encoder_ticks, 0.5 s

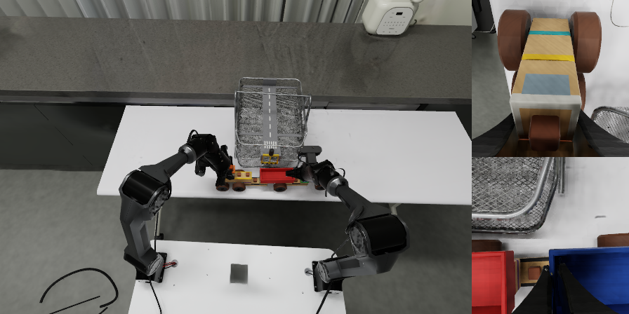R joints 15 87 -47 -12 28 22, 335 -228 86, 45 2 -89, 5 -100 1, 4. L joints -27 109 -76 -25 53 -105, 322 45 87, 2 -37 -93, 100 3 1, 31. Camera -130 -2 938, 52 3 -85, 5 -100 -1
2218,3041,1513,1913,2372,2296,4,1743,3286,1186,1760,2656,854,31

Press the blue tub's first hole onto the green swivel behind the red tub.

2215,3042,1520,1919,2360,2294,0,1743,3286,1186,1760,2656,854,17
